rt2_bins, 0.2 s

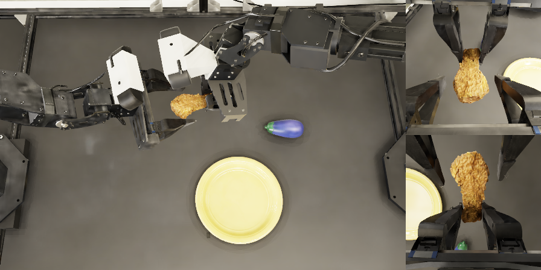R 121 -5 157, -8 33 -94, 98 19 -1, 24. L 111 38 163, 23 -87 -44, -97 -25 0, 63. Camera -160 1 784, 32 1 -95, -1 -100 -1

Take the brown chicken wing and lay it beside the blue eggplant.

0 129 121 128 128 128 128 255 127 134 131 126 128 128 2
